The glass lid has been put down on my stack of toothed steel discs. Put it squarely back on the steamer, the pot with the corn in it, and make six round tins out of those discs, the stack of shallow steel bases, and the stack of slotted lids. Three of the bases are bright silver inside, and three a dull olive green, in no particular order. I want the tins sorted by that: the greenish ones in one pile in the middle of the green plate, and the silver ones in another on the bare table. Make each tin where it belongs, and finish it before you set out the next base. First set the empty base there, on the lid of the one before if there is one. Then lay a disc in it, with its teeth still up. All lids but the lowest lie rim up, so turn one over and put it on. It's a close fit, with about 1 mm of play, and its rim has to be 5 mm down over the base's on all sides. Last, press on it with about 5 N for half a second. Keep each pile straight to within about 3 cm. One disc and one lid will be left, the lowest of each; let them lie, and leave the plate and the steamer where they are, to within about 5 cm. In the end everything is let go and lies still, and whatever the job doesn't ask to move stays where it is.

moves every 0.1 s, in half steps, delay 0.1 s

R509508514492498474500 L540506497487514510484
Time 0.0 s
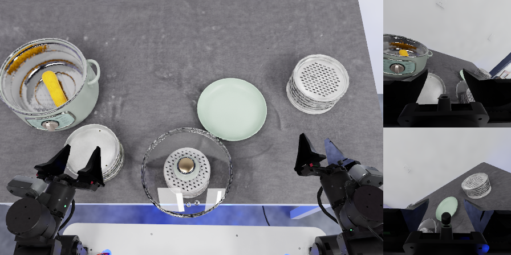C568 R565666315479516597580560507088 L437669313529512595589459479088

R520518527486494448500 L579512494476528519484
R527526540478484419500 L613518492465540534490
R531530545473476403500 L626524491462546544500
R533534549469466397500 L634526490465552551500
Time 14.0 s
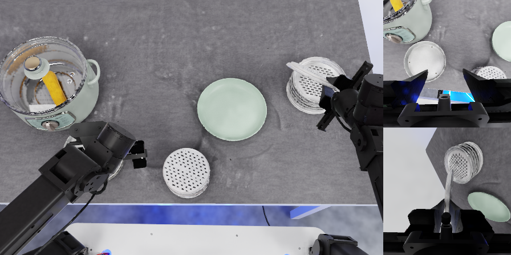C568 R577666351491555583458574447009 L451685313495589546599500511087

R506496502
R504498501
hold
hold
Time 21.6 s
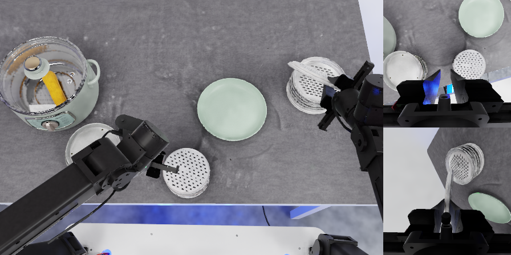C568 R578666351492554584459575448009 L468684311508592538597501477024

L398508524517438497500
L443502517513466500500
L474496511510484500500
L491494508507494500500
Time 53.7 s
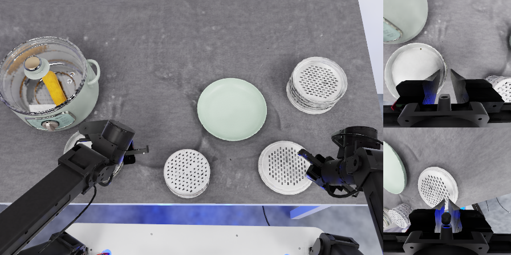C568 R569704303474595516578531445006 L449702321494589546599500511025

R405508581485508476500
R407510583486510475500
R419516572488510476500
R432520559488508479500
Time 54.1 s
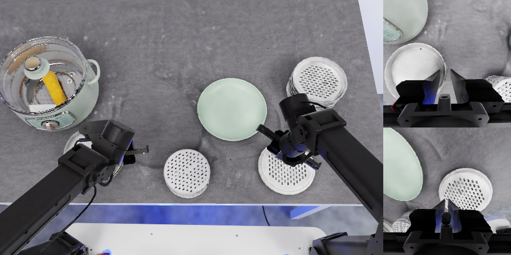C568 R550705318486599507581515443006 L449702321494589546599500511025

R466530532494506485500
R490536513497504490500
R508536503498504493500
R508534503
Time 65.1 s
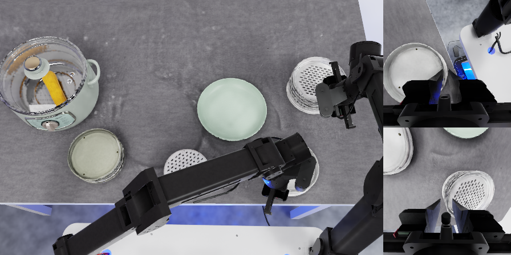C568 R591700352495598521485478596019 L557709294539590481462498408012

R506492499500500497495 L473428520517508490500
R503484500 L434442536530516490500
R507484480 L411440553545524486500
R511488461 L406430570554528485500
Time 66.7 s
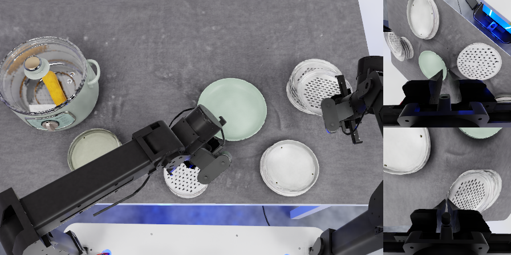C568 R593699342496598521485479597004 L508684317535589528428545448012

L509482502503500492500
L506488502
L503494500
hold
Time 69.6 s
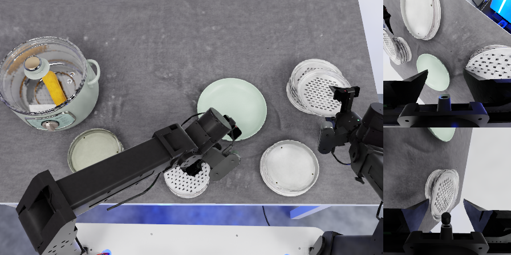C568 R591697352486553584492415552086 L515697322538588529429548448087

hold
hold
hold
R500492500500500500460 L492498494
R500484500500502500460 L484498488
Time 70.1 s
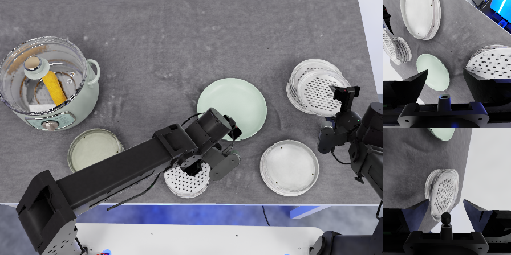C568 R592697353486552584492415552080 L515697321538588529429548448087

R498476499500500500460 L479496485
R500470497498500499460 L479494485
R500464497497500500460 L477496483
R500460497497500500473 L477496483
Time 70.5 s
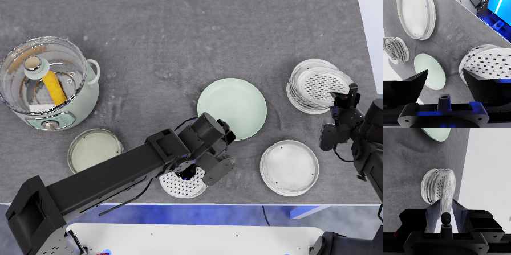C568 R592692353487552584492415552018 L511697319538588529429548448087

R498456496499500502491 L479496485
R498450496500500500492 L479496485
R498444499500500500494 L486478489504500495500
R498444499497500500494 L490460493506500492500
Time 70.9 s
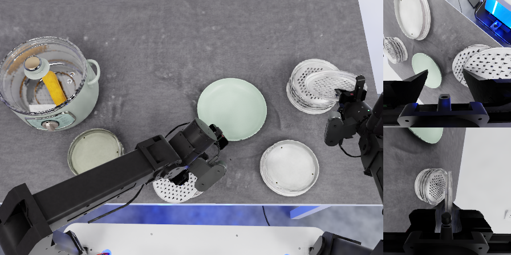C568 R592682353487552584492415551007 L507697316538588529429548448087

R491462481483510530494 L458452469518500476500
R485478464470522557494 L420456441527500463500
R478488452459534582494 L391464419537500450500
R475486447454540593494 L381470412543500442500
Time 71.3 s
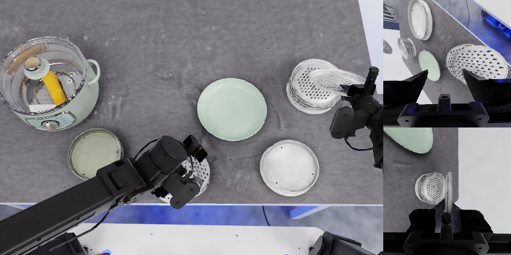C568 R591675350484558580514421560007 L495690307552576539438564455087

R472482444449546596494 L407492434532500457500
R470482443446548597494 L440504460520498473500
R470482443445550594494 L475522484510498487500
R470484446444552593494 L492532497504498495500
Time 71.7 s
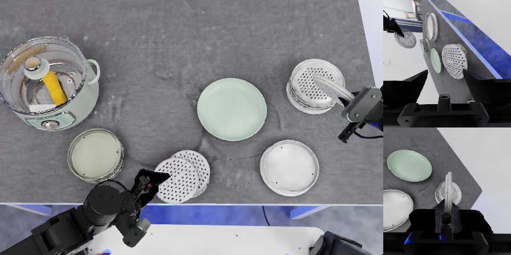C568 R587671341470567568567465565007 L479691295568554550456584468087

R470482446442554589494 L515526516
R471480449440556588494 L530514527504498495500
R473480455447548575494 L531502528505498494500
R477482463456538562494 L526496522505500494500
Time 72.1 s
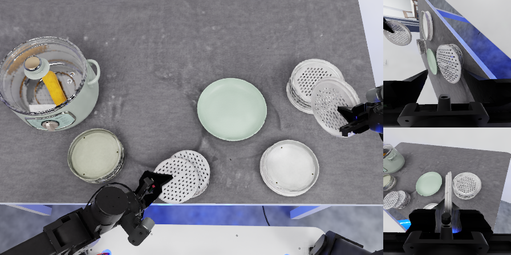C568 R583668332455570556589526538007 L481697297567555550455583468087

R484488478475522537494 L518494513505500496500
R490492490490508517494 L513492510505500496500
R495494496 L507490508505498496500
R494494498 L502490507
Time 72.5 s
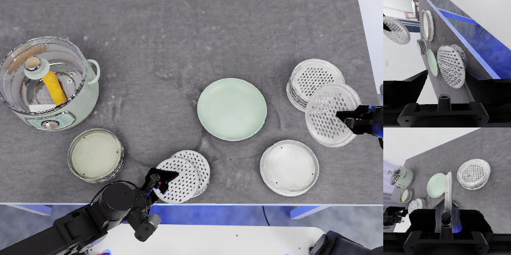C568 R581667328449569552585549519007 L484698298568554549456584468087

R496494499 L501490506
R496494499 L499492504
R497496498 L499492504
R498496499 L499492504
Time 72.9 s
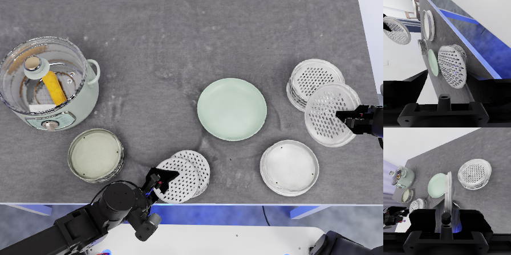C568 R581667328448568552584550520007 L484698298568553550457585469087

L500494503
L500496503
L500496503
hold
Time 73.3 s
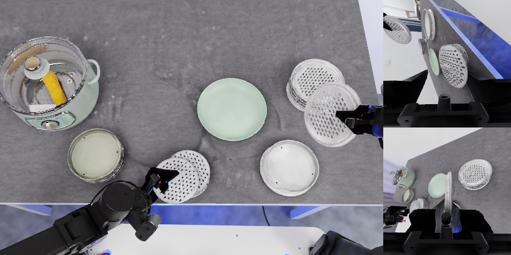C568 R581666328448568552584550520007 L484697299568553551457585469087

hold
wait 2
L500494500500500500460
L500490500500500500460
L500484500500500500460
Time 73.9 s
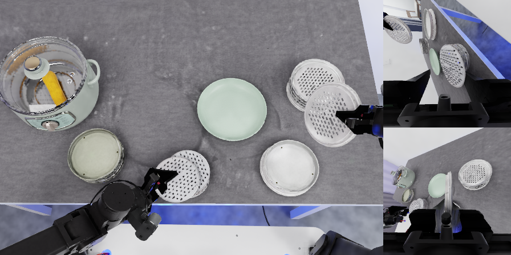C568 R581666328448568552584550520006 L485696299568552551458585470065

L498482499499500502460
L498476499499500502460
L498474499499500502473
L497472498498500503490
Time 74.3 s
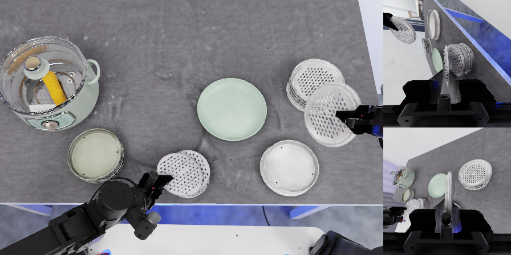C568 R581666328448568552584550521006 L485691299569551552459586470011

L495476496496500505490
L497464498499500502491
L498462499
L542472504499504502491
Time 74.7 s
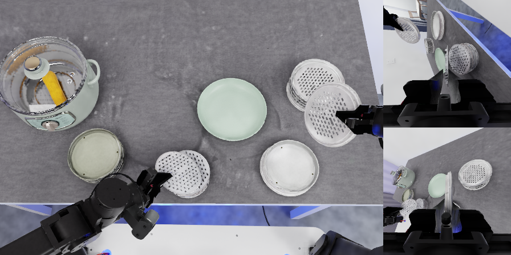C568 R581666328448568552584550520006 L485684299568551552458586470011

L587484510499508502491
L625490516500512500491
L640484519502512497491
L647490519501512496491
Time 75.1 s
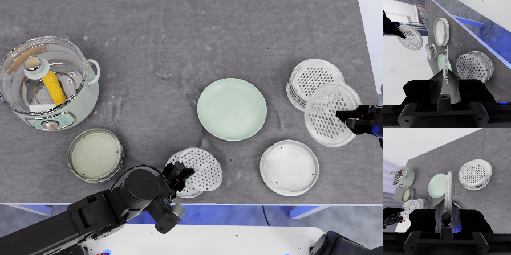C568 R581666328448568552584550520006 L502682301570554547454584471011

L646498518500512497491
L647504517501514498491
L645508515501514498491
L645518513501516498491
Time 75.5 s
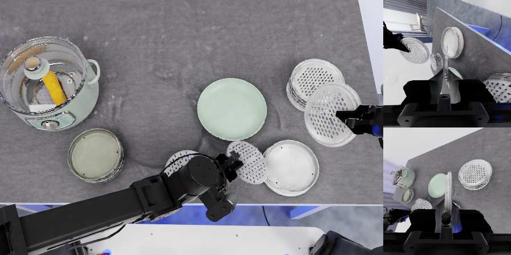C568 R581666328448568552584550520006 L530682306574554541453584475011

L645524513501516498491
L618540508500514500491
L594554505500512500491
L550562500499508502491
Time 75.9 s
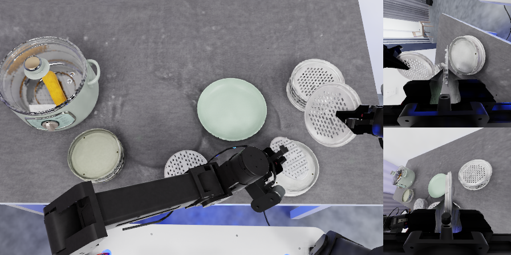C568 R581666328448568552584550520006 L554687309577553536452585479011

L521560495
L506534495
L505518494
L504508495
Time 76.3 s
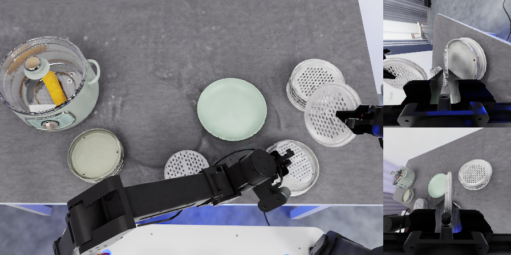C568 R581666328448568552584550520006 L558695309577553534451585479011

L504508495
L502510494
L502510494
L501508496
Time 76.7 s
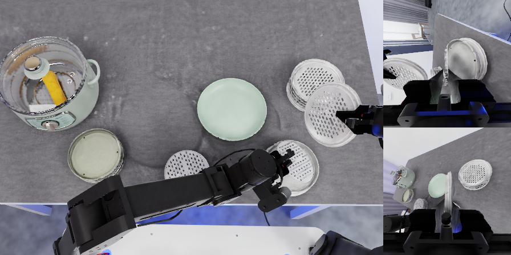C568 R581666328448568552584550520006 L559695309578553534451585479011

L501506496
hold
hold
hold
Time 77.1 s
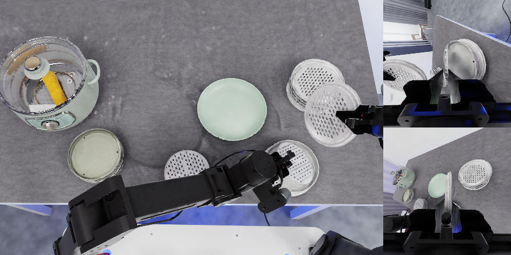C568 R581666328448568552584550520006 L559696308578553533451585480011

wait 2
L502510501499500504536
L504522501497500508536
L501524498496500512528
L497520498494500515508
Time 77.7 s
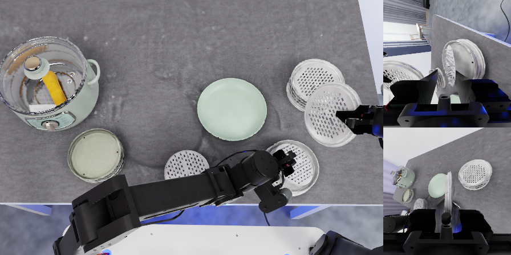C568 R581666328448568552584550520006 L559698309576556533449583479041

L495516496493500517500
L492518497493500517500
L486524495493500517500
L482526494493500517500
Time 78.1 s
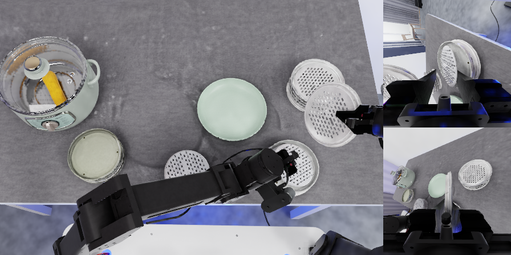C568 R581666328448568552584550520006 L559701308571563530442578476045

L474516491494500515500
L470504490494500515500
L473492490494500511500
L479486492497500508500
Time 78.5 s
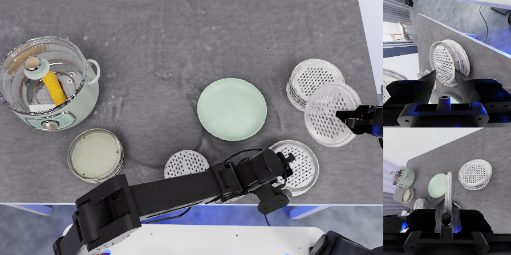C568 R581666328448568552584550520006 L555704306565570528435571474045

L474474491
L467464488
L476456492
L490460497
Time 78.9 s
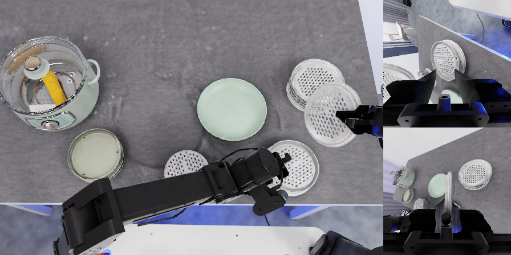C568 R581666328448568552584550520006 L551698305564572527434570473045

L494480498
L494492498
L496498499
L496496499
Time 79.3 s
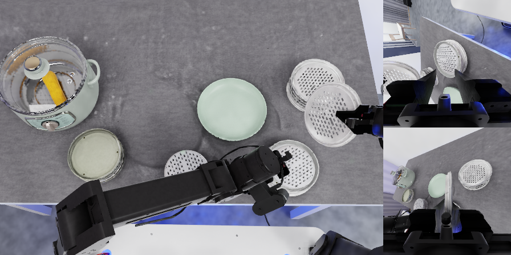C568 R581666328448568552584550520006 L550695305564572527433570473045

L496496499
L498496499
hold
hold
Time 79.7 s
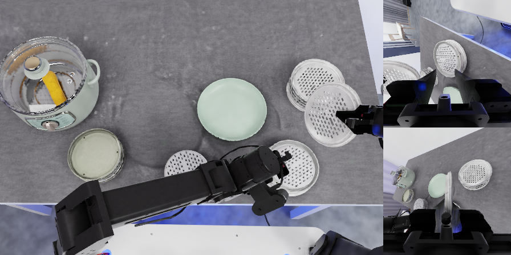C568 R581666328448568552584550520006 L550694304564572527433569473045

hold
L500486500500500500480
L500472500500500500480
R480518470487514528494 L456476505482470497487
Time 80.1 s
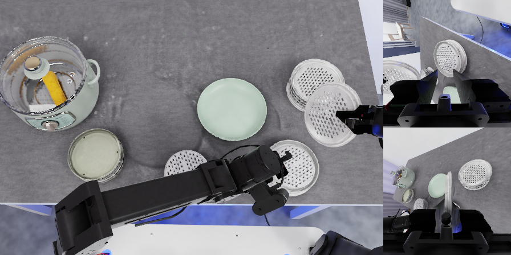C568 R581666328448568552584550520006 L550693304564572527433569473032

R458536442474526555494 L413494510466440495500
R441570419461538580494 L375508517453412493500
R435590412456542589494 L364510519448398489500
R448590429463536577494 L357506521450390483500
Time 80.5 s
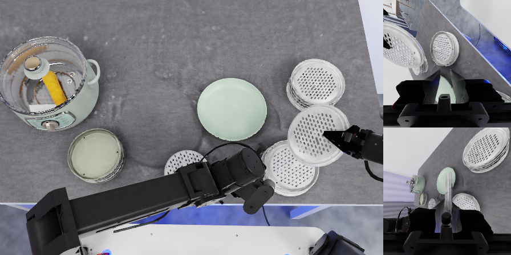C568 R572676316434555551563578496007 L534690305555576534451562439025

R462578450475528561494 L356506520454388481500
R481542479489516532494 L356508520458388479500
R493514492496506512494 L355508517461386479500
R500498503 L355506517465386477500
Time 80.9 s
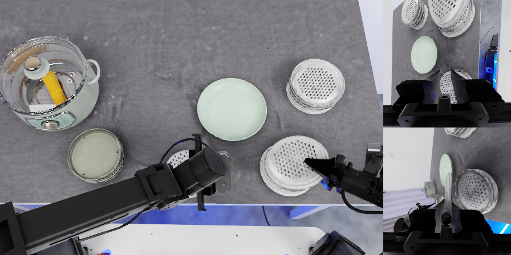C568 R566688307427541554532591475007 L507691308538582543511542410025

L353506518469384475500
L353506518475384474500
L352506515479384475500
L352504515486384475500
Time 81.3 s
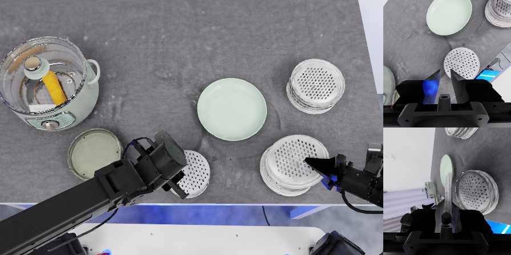C568 R566688308427540555532592475007 L480692311518586547574519436025

L352504515489382474500
L373504513493400480500
L394504509496418485500
L439502505500452493500
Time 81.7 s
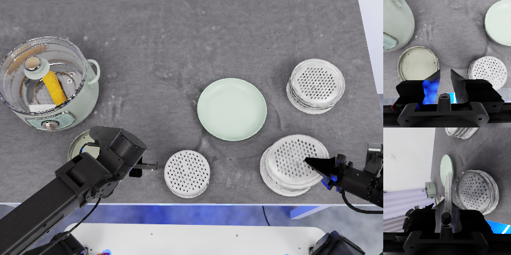C568 R566688308427540555532592475007 L455692313499589546600503496025

L473500503501478498500
L492500501502494501500
L492500501
L492500501
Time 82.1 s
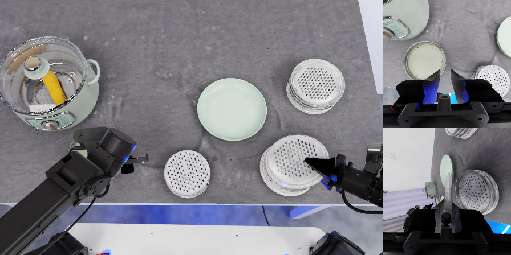C568 R566688308427540555532592475007 L451692313496589545599499510025

L493500502
L493500502
L496498502
hold
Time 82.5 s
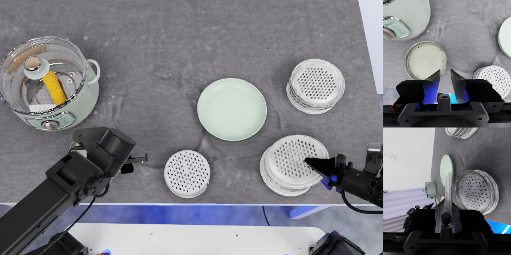C568 R566688308427540555532592475007 L450692313495589546599500511025

hold
hold
hold
R506518505 L499522522
R511536508 L499544542
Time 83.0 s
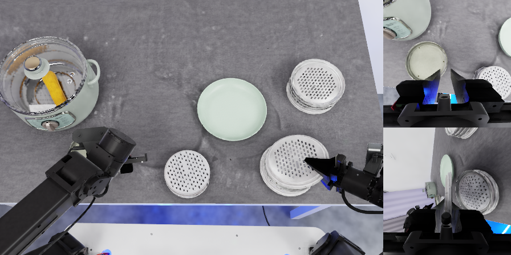C568 R566689308426540555531592475006 L450693314494589546599501511025

R511540508 L501556546
R506534505 L507550538
R503520502 L508540523
R502508501 L509534512
